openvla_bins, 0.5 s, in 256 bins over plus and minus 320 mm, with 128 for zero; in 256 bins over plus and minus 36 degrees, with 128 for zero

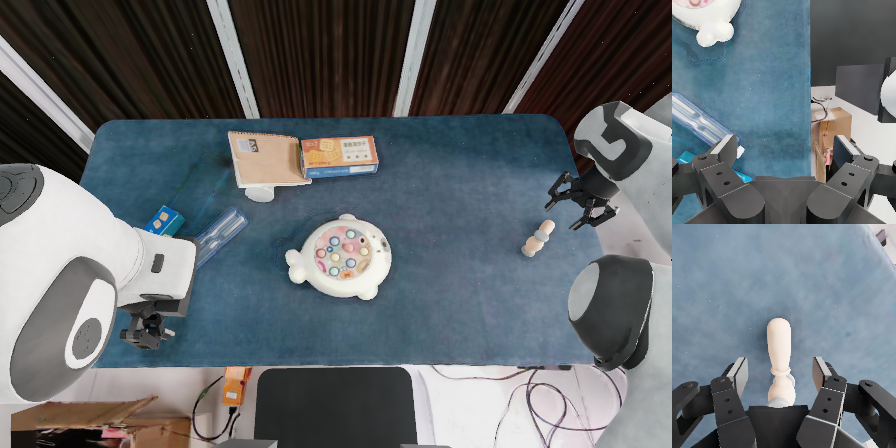R 544 -20 869, -19 57 80, 68 66 -31, 59. L -249 120 556, 0 43 90, -4 90 -43, 85. Camera 868, -1 -42 -91

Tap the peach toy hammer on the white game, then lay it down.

126 134 137 129 127 127 176 128 128 128 128 128 128 255
